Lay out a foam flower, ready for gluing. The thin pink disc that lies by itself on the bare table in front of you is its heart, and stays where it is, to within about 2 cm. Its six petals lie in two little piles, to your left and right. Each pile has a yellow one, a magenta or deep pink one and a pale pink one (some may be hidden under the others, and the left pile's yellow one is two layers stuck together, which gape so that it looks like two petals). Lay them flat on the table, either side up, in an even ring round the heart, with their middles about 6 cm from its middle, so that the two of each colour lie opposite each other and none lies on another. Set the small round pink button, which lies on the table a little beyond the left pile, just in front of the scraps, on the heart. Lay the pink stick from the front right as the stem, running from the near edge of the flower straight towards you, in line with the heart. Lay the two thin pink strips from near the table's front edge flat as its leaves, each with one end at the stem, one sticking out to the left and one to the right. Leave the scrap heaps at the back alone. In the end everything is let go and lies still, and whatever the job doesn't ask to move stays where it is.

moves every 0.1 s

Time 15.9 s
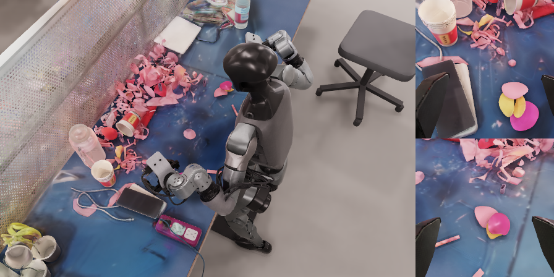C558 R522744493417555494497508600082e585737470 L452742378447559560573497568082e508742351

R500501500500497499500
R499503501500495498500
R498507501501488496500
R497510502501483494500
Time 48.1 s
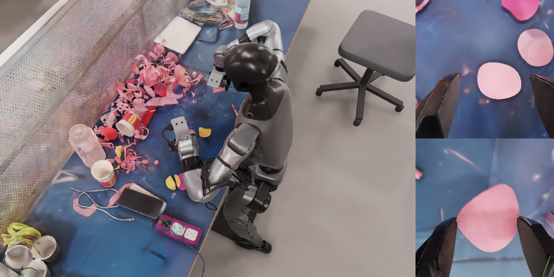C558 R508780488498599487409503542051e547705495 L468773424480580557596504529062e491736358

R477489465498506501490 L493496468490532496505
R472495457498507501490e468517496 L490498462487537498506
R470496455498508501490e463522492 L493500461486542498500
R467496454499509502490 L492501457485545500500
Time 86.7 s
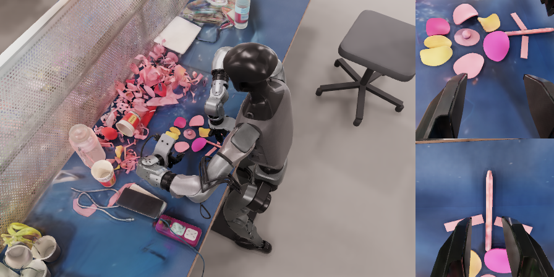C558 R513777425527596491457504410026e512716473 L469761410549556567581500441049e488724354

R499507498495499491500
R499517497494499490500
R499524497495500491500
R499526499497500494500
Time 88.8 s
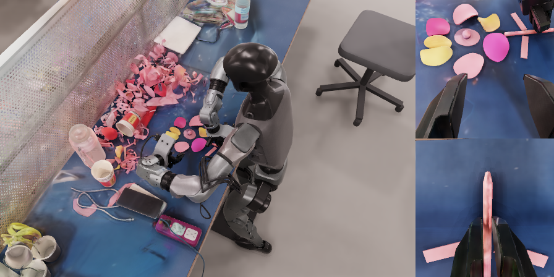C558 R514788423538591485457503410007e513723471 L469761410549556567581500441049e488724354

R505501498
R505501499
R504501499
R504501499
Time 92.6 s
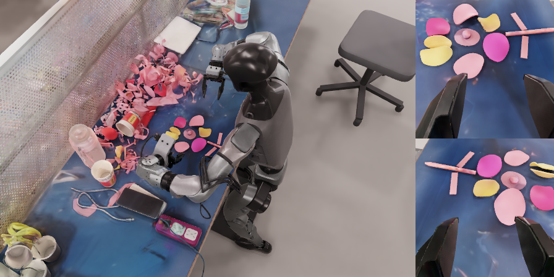C558 R499765462484551415402503520050e548716494 L469761410549556567581500441049e488724354

R498497504
R498497504
R499498503
R499499502
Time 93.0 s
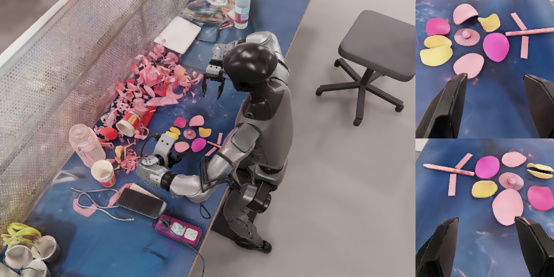C558 R498764462482550415402503522050e548716495 L469761410549556567581500441049e488724354

hold
hold
hold
hold
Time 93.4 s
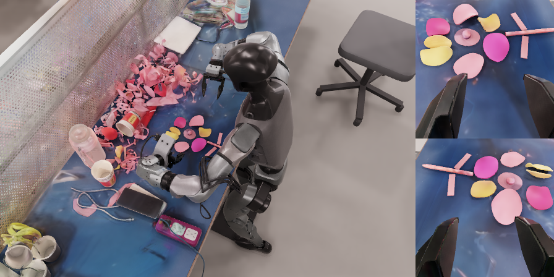C558 R498764463482550415403503522050e548716495 L469761410549556567581500441049e488724354

hold
hold
hold
hold
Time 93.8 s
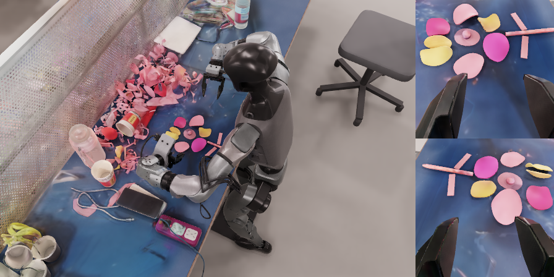C558 R498764463482550415403502522050e548716495 L469761410549556567581500441049e488724354

hold
hold
hold
hold
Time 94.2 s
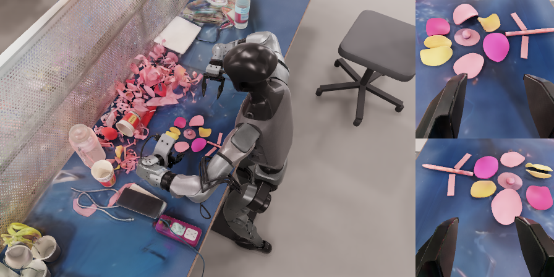C558 R498764463482550415403502522050e548716495 L469761410549556567581500441049e488724354

done
